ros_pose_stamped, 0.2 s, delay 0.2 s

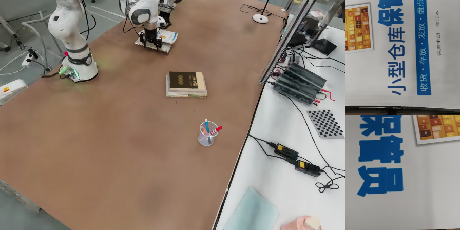R 233 -144 33, -2 7 -100, 99 14 -1, 88. L 202 45 50, 8 -53 -84, -99 -14 -1, 0. Camera 851 -1164 881, -22 56 -80, 89 46 8
right_pose: {position: {x: 0.2330, y: -0.1438, z: 0.0335}, orientation: {x: -0.656, y: -0.754, z: -0.021, w: 0.031}}
right_gripper: {position: 0.0876}
left_pose: {position: {x: 0.2023, y: 0.0449, z: 0.0498}, orientation: {x: 0.723, y: -0.631, z: 0.214, w: 0.183}}
left_gripper: {position: 0.0000}

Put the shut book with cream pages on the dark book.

right_pose: {position: {x: 0.2291, y: -0.1263, z: 0.0715}, orientation: {x: -0.653, y: -0.755, z: -0.034, w: 0.041}}
left_pose: {position: {x: 0.2033, y: 0.0328, z: 0.0884}, orientation: {x: 0.720, y: -0.629, z: 0.220, w: 0.191}}
left_gripper: {position: 0.0001}
